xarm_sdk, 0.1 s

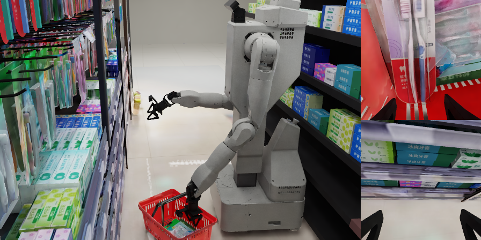R 601 -292 617, 80 -10 -60, -1 -99 16, 89. L 357 266 157, -1 0 -100, 41 -91 0, 55. Base. Head 0 43. Camera 554 1993 1414, -7 -94 -34, -100 7 0
right.set_servo_cartesian([600.8, -292.3, 617.3, 165.2, -51.9, 11.1])
right.set_gripper_position(844)
left.set_servo_cartesian([357.0, 266.0, 157.0, 179.9, 0.4, 24.3])
left.set_gripper_position(518)
base.move(0.0, 0.0, 0.0)
head.move(0.0, 43.3)

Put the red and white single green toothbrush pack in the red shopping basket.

right.set_servo_cartesian([600.7, -292.3, 617.2, 165.1, -51.9, 11.1])
left.set_servo_cartesian([369.5, 270.0, 177.5, 179.9, -2.8, 24.1])
left.set_gripper_position(519)
base.move(0.0, 0.1, 0.0)
head.move(0.0, 43.5)
